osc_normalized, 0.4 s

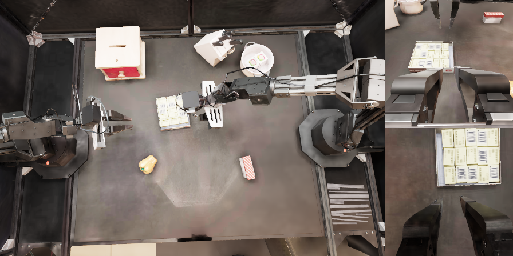R 89 -10 66, -7 49 -87, 99 13 0, 23. L 55 205 123, 10 -90 -43, -99 -11 1, 13. Camera -146 15 917, 22 -1 -98, -4 -100 0

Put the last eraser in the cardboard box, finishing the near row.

done
